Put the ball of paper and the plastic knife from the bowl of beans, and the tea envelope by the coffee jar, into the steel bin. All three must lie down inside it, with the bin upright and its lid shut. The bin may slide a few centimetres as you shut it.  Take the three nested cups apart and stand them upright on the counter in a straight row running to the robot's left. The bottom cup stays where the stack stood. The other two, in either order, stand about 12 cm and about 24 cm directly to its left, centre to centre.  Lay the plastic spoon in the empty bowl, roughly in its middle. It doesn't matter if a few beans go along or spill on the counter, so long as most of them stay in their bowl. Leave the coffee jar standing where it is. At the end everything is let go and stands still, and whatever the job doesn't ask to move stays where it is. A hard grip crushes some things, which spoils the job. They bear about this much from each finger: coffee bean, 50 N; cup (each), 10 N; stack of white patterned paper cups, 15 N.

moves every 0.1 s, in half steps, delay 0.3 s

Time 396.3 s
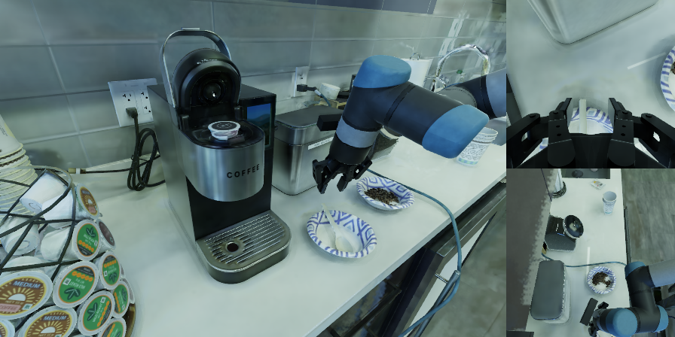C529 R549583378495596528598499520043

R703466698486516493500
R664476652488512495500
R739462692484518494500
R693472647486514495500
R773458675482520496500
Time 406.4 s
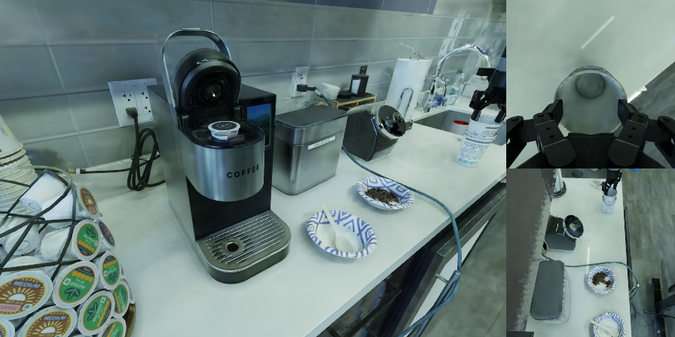C529 R702566457500600500599500484065

R498294492
R496328486
R496382485
R497432488
R498466494
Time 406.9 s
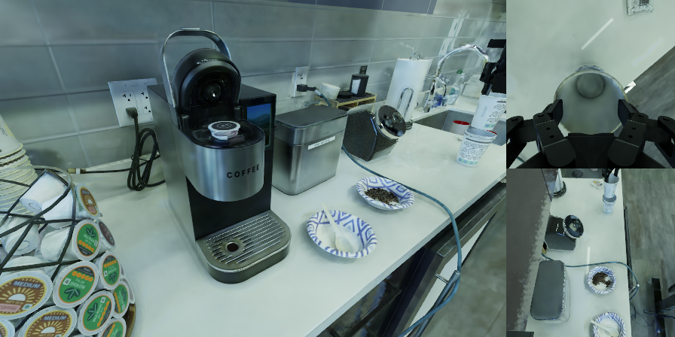C529 R703542458501600500599500484065

R499488498
hold
hold
hold
hold
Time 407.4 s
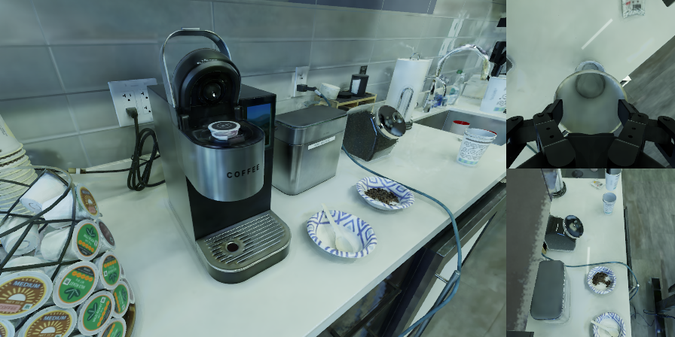C529 R702530457501600501599500484065

hold
hold
hold
hold
hold
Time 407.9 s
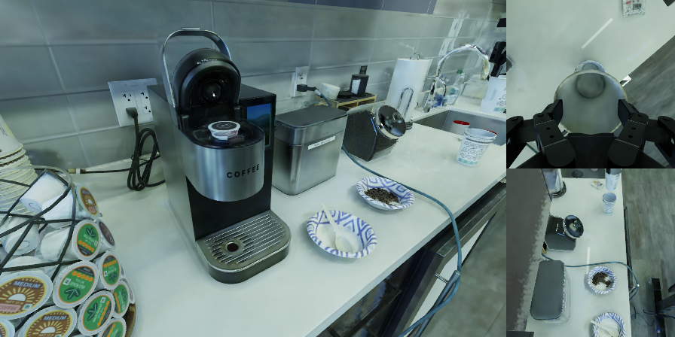C529 R702531457500600500599500484065

R496502499
R483512498
R462530496
R438548492
R413566484
R389586472
R368602457
R355616440
R346628420
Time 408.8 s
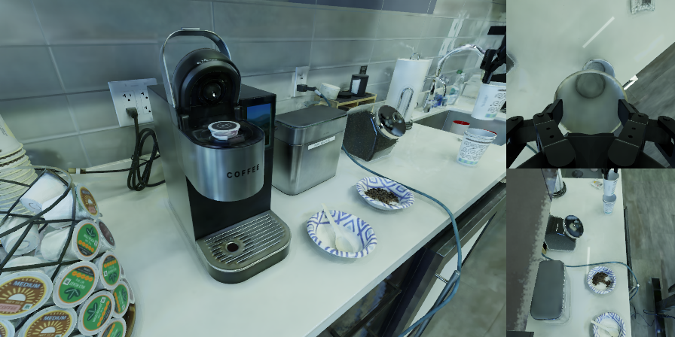C529 R696537456500600500599500484065

R343634402
R347634386
R356630375
R370620372
R387606375
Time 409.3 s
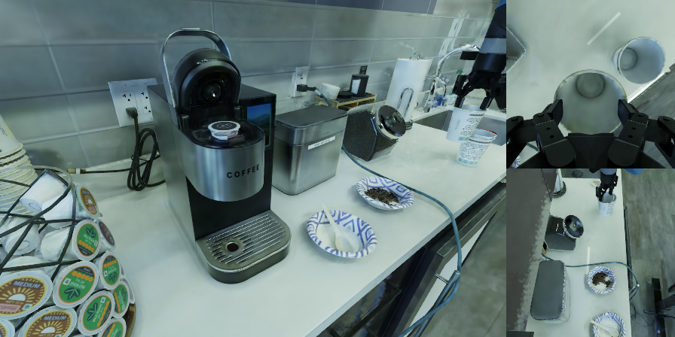C529 R675556448500600500599500484065

R410586390
R435562414
R460536443
R476518465
R487506483
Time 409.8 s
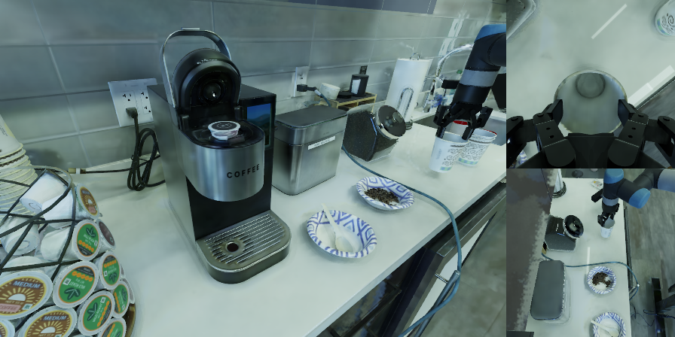C529 R656574430500600500599499484065

R494498491
R496496495
R497494497
R499494498
R499496498
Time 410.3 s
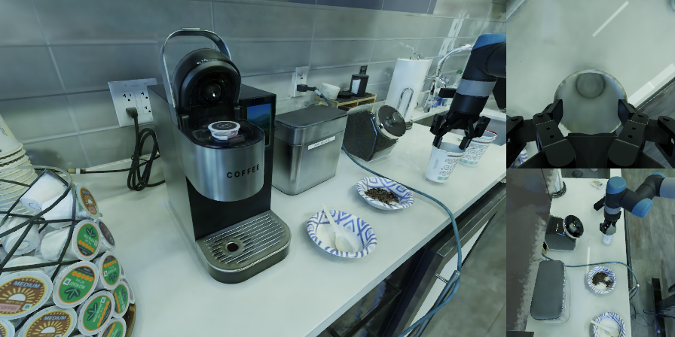C529 R652578425500600500599499484065

hold
hold
hold
hold
hold
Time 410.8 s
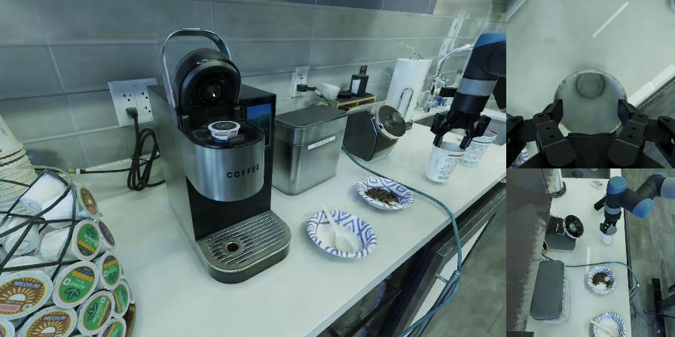C529 R652577424500600500599500484065

R501502502
R501504502
R500506500
R500508500
R500510500
R500512500
R500514500
R500514500
R500516500
R500514500
R499512498
R499510498500500500479
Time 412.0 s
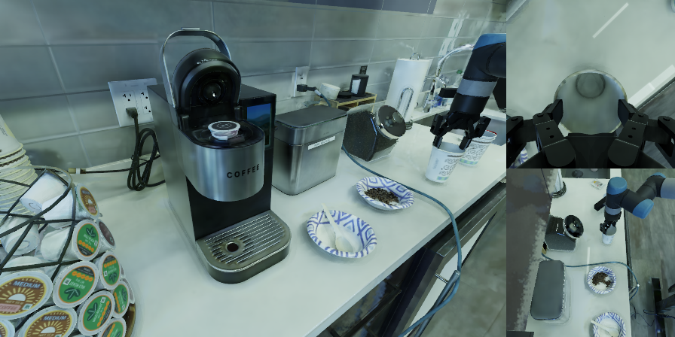C529 R652578424501600501599500484065

R499508498500500500479
R499506498500500500479
R500506500
R500504500498500501489
hold
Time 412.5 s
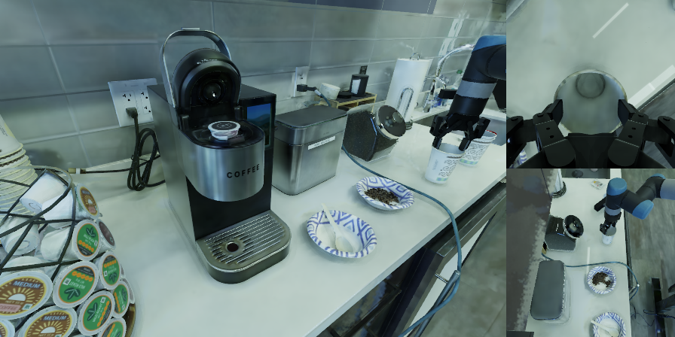C529 R652579424501600501599500484060

hold
hold
R500500500
hold
hold
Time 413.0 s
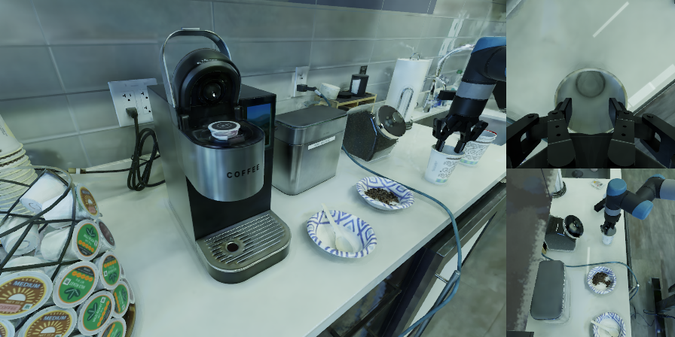C529 R652580424500600500599500484044

R501476502
R501432502
R501408502
R500416500
R500436500
R500460500
R500476500
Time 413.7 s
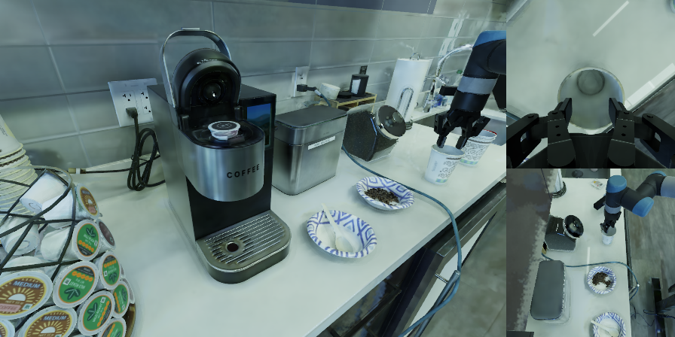C529 R652575424500600499599500484044

R500484500
R500488500
R500492500
R502494499
hold
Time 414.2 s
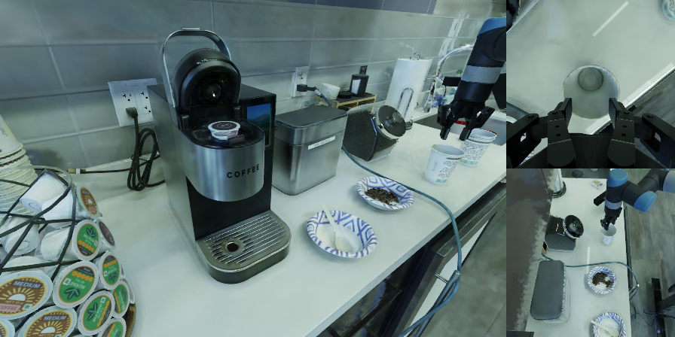C529 R652569424500600499599500484044

hold
hold
hold
R500504500
R499504498
